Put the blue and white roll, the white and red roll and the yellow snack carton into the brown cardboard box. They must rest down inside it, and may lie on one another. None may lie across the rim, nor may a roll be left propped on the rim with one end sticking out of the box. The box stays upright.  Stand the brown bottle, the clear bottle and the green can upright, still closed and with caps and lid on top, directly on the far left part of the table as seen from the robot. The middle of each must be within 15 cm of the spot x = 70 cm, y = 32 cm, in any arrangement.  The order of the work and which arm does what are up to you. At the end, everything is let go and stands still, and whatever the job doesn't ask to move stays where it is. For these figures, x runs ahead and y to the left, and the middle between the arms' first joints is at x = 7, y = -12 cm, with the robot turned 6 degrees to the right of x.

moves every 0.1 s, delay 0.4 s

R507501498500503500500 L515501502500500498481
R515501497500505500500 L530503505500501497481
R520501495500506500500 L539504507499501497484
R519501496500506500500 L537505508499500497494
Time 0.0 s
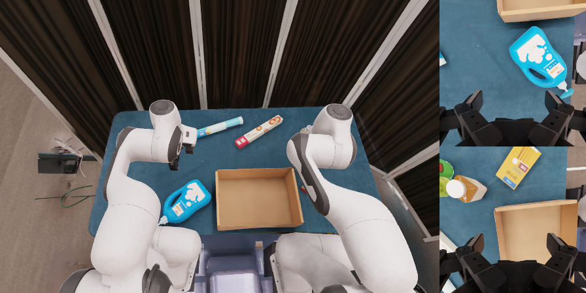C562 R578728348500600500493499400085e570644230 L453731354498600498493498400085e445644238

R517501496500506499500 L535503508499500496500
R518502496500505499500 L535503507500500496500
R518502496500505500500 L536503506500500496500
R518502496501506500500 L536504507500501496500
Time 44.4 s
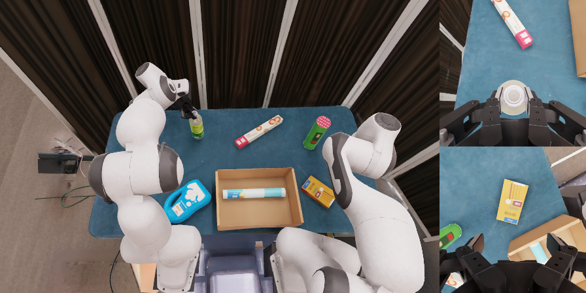C562 R611730341500600500455500411085e565643232 L463742417547588503506501400028e445643304

L465502506500499500490
L465502506
L465501505
L465502505
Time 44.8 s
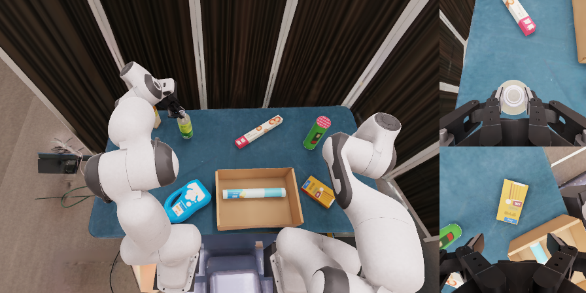C562 R611730341500600500455500411085e565643232 L450742419547588504508500400028e442644306

L465503506499499501490
L466504506
L481502504
L486507503
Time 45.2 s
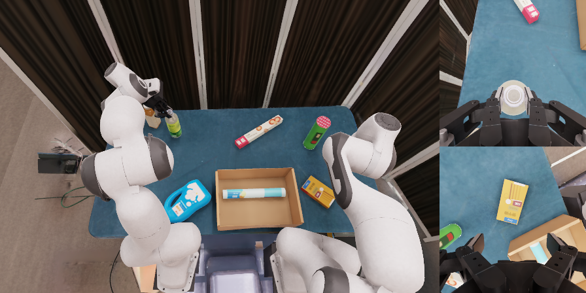C562 R611730341500600500455500411085e565643232 L433743420547588505509501400028e438646310

L488512502
L484515503
L488510503
L496507502
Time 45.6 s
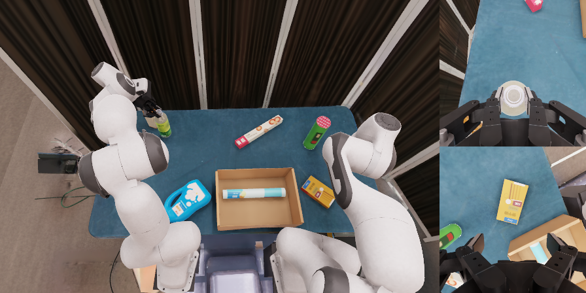C562 R611730341500600500455500411085e565643232 L424745421547588505510501400028e435648313

L499507502
L499508501
L499508501
L499506501
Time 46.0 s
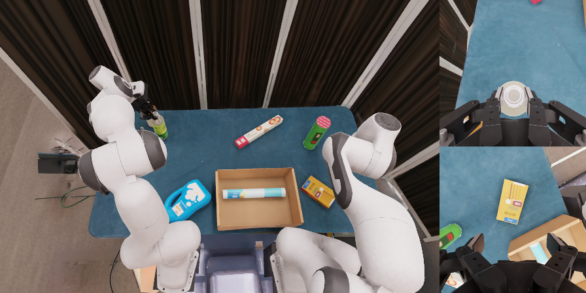C562 R611730341500600500455500411085e565643232 L419749422546588505510500400028e433650316

L500507501
L500509501
L500508501
L499506501
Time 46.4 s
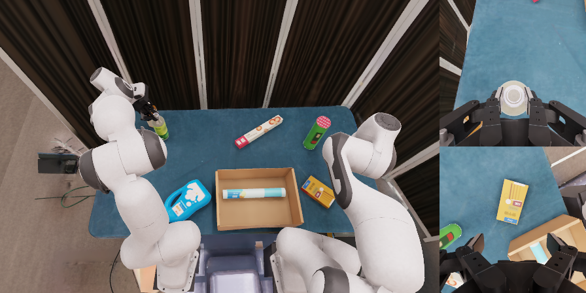C562 R611730341500600500455500411085e565643232 L419752422546588505510500400028e433651316

L500502501500499500521
L500501501500499500521
L500501500499500500521
L500501499499500500514
